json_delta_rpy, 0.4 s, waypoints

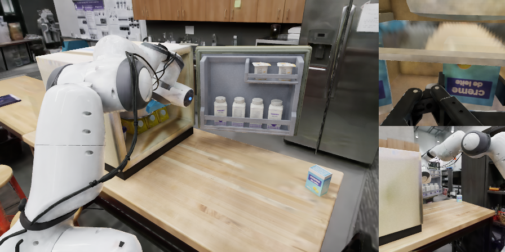R 715 431 329, 25 97 7, -97 25 1, 62. Camera -130 -322 622, 78 44 -44, 47 -88 -4

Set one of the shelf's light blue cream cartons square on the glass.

{"arm": {"position": {"x": 1.6, "y": -1.0, "z": -1.9}, "rotation": {"roll": -0.1, "pitch": 0.1, "yaw": 0.4}, "grip": 0.24}}
